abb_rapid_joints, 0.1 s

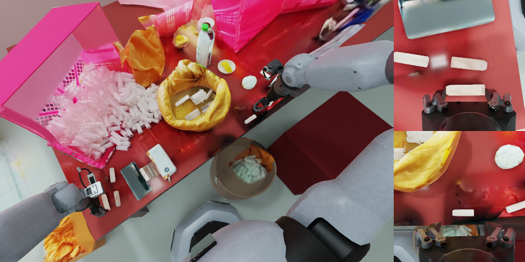R joints -81 -45 1 104 125 -29 -14, 356 -511 153, 17 0 -98, -1 -100 0, 85. L joints 125 65 -42 -96 -57 10 25, 438 268 13, 0 0 -100, -99 16 0, 71. Camera 173 -32 907, 31 -23 -92, -59 -81 0
T_ROB_R: MoveAbsJ [-81.3,-45.0,1.2,104.0,124.5,-28.8,-14.1], vmax, fine, tool0;
T_ROB_R: g_MoveTo 84.5;
T_ROB_L: MoveAbsJ [125.2,64.5,-41.8,-95.9,-56.6,9.7,25.0], vmax, fine, tool0;
T_ROB_L: g_MoveTo 71.5;

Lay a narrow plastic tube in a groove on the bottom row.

T_ROB_R: g_MoveTo 85.0;
T_ROB_L: MoveAbsJ [125.2,64.6,-41.8,-95.9,-56.6,9.8,25.0], vmax, fine, tool0;
T_ROB_L: g_MoveTo 59.2;
